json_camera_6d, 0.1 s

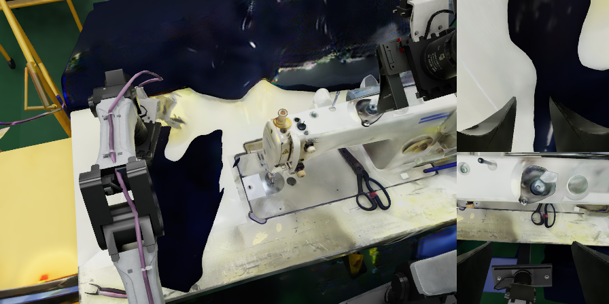R 297 -90 600, -16 7 98, 95 -26 17, 87. L -213 28 882, 4 38 93, 99 11 -9, 36. Camera 783, 0 -53 -85
{"right": {"position": [0.297, -0.090, 0.600], "rotation": [-0.272, -0.962, 0.023, 0.949, -0.264, 0.172], "gripper": 0.087}, "left": {"position": [-0.213, 0.028, 0.882], "rotation": [0.138, -0.920, 0.367, 0.990, 0.113, -0.090], "gripper": 0.036}}

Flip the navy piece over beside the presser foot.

{"right": {"position": [0.297, -0.090, 0.600], "rotation": [-0.271, -0.962, 0.023, 0.949, -0.264, 0.173], "gripper": 0.087}, "left": {"position": [-0.212, 0.035, 0.882], "rotation": [0.138, -0.911, 0.389, 0.990, 0.112, -0.089], "gripper": 0.037}}
